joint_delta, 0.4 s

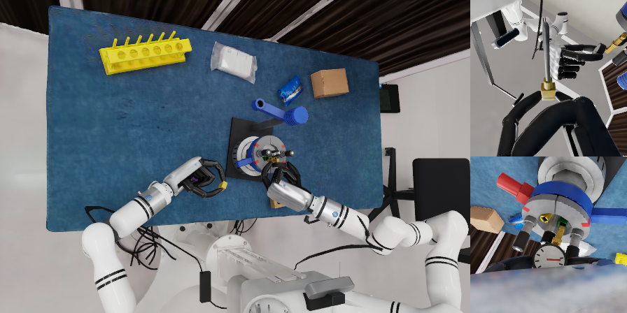R joints 51 -95 54 -122 26 43 146, 376 30 214, 67 -23 -71, 0 95 -31, 37, tips -12 95 122, -29 125 147, -26 72 85, -38 80 64, -56 81 57. L joints -7 -103 -86 -53 -135 73 189, 323 193 206, -23 -81 55, 85 -44 -29, 16, tips 22 98 108, 47 118 135, 41 79 83, 54 82 67, 68 86 54. Camera 345 507 967, 6 -42 -91, -1 -91 42

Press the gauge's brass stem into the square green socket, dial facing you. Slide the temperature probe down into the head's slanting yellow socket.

R508513497524527473490463t500500500i500499500r500500500 L499500500500501500500484t500500500i500500500
